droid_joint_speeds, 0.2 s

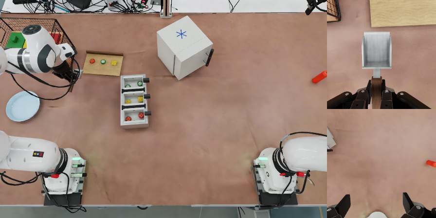R joints 1 -12 -2 -99 0 85 -5, 474 -533 502, -4 0 -100, 7 -100 0, 89. L joints -6 -2 4 -149 0 143 6, 415 518 110, -8 -2 -100, -13 -99 3, 19. Camera -90 27 1044, 34 0 -94, 0 -100 0

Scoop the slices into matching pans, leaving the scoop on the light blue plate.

[0.00, 0.00, 0.00, 0.00, 0.00, 0.00, 0.00, 0.00, -0.10, 0.40, -0.05, 0.70, -0.05, -0.67, -0.14, 1.00]
